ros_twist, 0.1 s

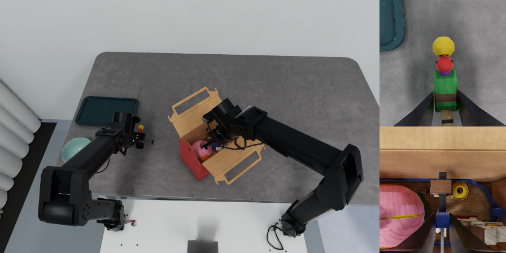R 282 -46 130, 32 27 -91, 62 -79 -1, 12. L 307 267 51, 49 -8 -87, -17 -99 0, 23. Camera -137 34 872, 53 2 -85, 3 -100 -1

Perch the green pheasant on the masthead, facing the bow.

right_twist: {linear: {x: 0.009, y: 0.005, z: -0.007}, angular: {x: 0.00, y: 0.00, z: 0.00}}
right_gripper: {position: 0.000}
left_twist: {linear: {x: 0.000, y: 0.000, z: 0.000}, angular: {x: 0.00, y: 0.00, z: 0.00}}
left_gripper: {position: 0.011}
